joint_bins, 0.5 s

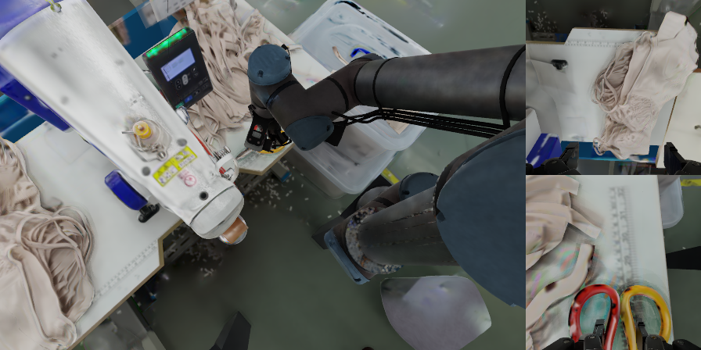R joints 80 -89 140 -141 -91 -93, 370 -231 19, -1 -1 -100, -99 10 1, 35. L joints 73 -126 112 -103 -82 -16, 375 362 418, 48 0 -88, -2 100 -1, 88. Camera 144 8 751, 20 -20 -96, -69 -72 0

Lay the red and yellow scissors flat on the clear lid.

92 82 105 196 128 104 1 128 128 128 128 128 128 255
